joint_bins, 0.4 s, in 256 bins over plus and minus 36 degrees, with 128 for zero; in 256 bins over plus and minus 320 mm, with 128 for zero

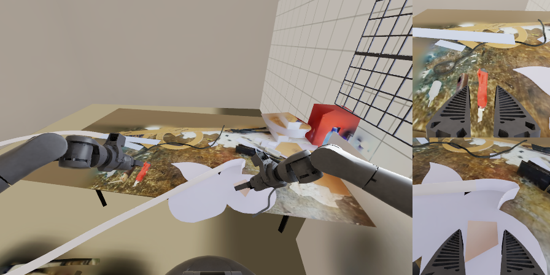R joints -42 -58 -40 -113 78 -55 -21, 438 -156 24, 54 30 -79, 48 -88 0, 89. L joints 60 67 11 -111 -91 49 33, 480 353 104, 70 -4 -71, -5 -100 0, 56. Base. Camera -119 26 599, 86 0 -50, 0 -100 1

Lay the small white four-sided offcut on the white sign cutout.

128 126 130 126 131 127 127 190 128 128 128 128 128 128 128 123 128 128 128
